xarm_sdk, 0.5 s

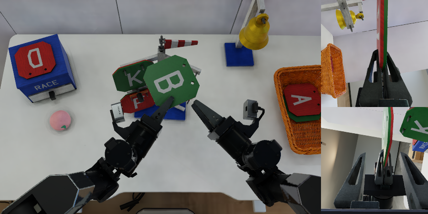R 320 -67 316, 70 70 15, 19 2 -98, 45. L 335 0 313, 80 -59 12, -17 -4 98, 6. Camera 39 25 1035, 36 0 -93, -1 -100 0
right.set_servo_cartesian([319.7, -67.2, 316.4, -81.4, -6.7, -46.3])
right.set_gripper_position(398)
left.set_servo_cartesian([334.8, 0.5, 313.1, 83.2, -7.4, 54.6])
left.set_gripper_position(52)

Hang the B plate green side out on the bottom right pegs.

right.set_servo_cartesian([352.3, -32.9, 323.0, -81.6, -6.8, -46.1])
right.set_gripper_position(401)
left.set_servo_cartesian([333.8, 0.2, 317.8, 82.2, -7.0, 54.7])
left.set_gripper_position(0)
